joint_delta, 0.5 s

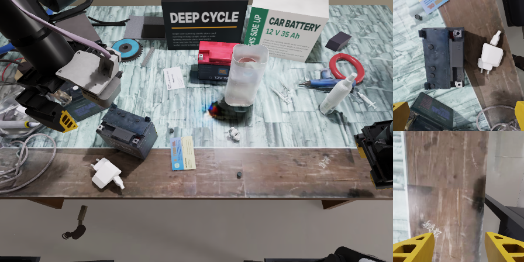R joints -18 76 51 -60 14 69, 200 -434 95, 0 -25 -97, -100 -4 1, 43. L joints -35 110 111 -90 10 78, 282 102 193, -8 -14 -99, -93 38 2, 94. Camera 45 -92 511, 49 1 -87, 1 -100 -1

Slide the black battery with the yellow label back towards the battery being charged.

done
